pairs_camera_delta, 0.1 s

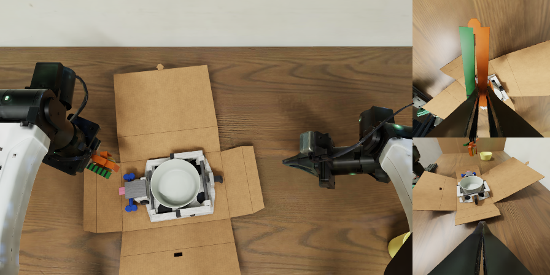R 181 55 712, -86 8 51, 13 -92 37, 0. L -243 37 677, 2 30 95, 40 -88 27, 13. Camera 818, 0 -37 -93

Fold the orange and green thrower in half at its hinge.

R: position x=+0 y=+0 z=+0 rotation rx=+0.0 ry=+0.1 rz=+0.0 | L: position x=+26 y=+1 z=-4 rotation rx=+0.4 ry=-1.2 rz=-1.4 grip=-13
